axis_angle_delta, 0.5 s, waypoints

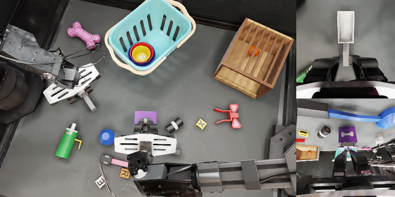R -5 11 97, 65 17 -74, -23 97 3, 13. L 30 216 59, 0 0 -100, 75 -66 0, 27. Camera -115 -29 700, 28 8 -96, 24 -97 -1

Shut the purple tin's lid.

right position: -0.1 -0.2 -1.4; rotation: 0.16 -0.99 0.06 16.6; gripper: 0.0
left position: -0.1 -0.1 0.0; rotation: 0.47 -0.88 -0.06 0.4; gripper: 2.7
